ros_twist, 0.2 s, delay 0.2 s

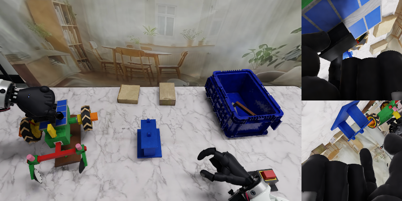R 346 -181 123, -4 100 -5, -100 -4 -3, 31, tips -18 -136 198, -6 -170 192, -30 -137 94, -13 -136 82, 2 -128 80. L 488 334 192, -2 3 -100, 40 -91 -4, 12, tips -26 156 181, -17 165 176, -29 139 86, -18 136 76, 1 130 70. Camera 86 -10 715, 68 0 -73, -1 -100 0

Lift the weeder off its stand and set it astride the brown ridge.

right_twist: {linear: {x: 0.000, y: 0.000, z: 0.000}, angular: {x: 0.00, y: 0.00, z: 0.00}}
right_gripper: {position: 0.034}
right_thumb: {thumb_x: 0.000, thumb_y: 0.000, thumb_z: 0.000}
right_index: {index_x: 0.000, index_y: 0.000, index_z: 0.000}
right_middle: {middle_x: 0.000, middle_y: 0.000, middle_z: 0.000}
right_ring: {ring_x: 0.000, ring_y: 0.000, ring_z: 0.000}
right_little: {little_x: 0.000, little_y: 0.000, little_z: 0.000}
left_twist: {linear: {x: 0.000, y: 0.000, z: -0.030}, angular: {x: 0.00, y: 0.00, z: 0.00}}
left_gripper: {position: 0.000}
left_thumb: {thumb_x: 0.000, thumb_y: 0.000, thumb_z: 0.000}
left_index: {index_x: 0.000, index_y: 0.000, index_z: 0.000}
left_middle: {middle_x: 0.000, middle_y: 0.000, middle_z: 0.000}
left_ring: {ring_x: 0.000, ring_y: 0.000, ring_z: 0.000}
left_little: {little_x: 0.000, little_y: 0.000, little_z: 0.000}
